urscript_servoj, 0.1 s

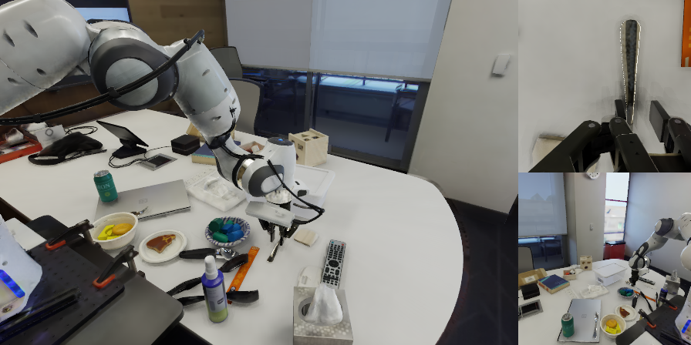R joints -38 65 10 -89 -18 152 -24, 577 -295 24, -1 2 -100, -10 99 2, 30. Camera -45 -646 659, 73 49 -48, 54 -84 -3
servoj([-0.6577, 1.1297, 0.1808, -1.5555, -0.3164, 2.6538, -0.4149])
rq_move(169)

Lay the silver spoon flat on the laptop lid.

servoj([-0.6532, 1.1584, 0.1752, -1.5251, -0.3333, 2.6646, -0.4226])
